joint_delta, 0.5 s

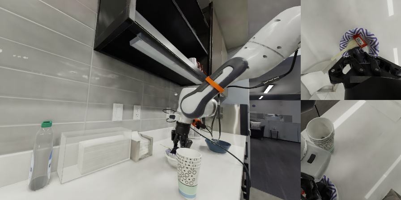R joints 3 19 -8 -114 0 145 -79, 658 -61 78, 21 -5 -98, -95 24 -21, 48. Camera 316 453 299, 76 -65 8, -65 -75 6

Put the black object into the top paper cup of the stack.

R505458498512493441505460
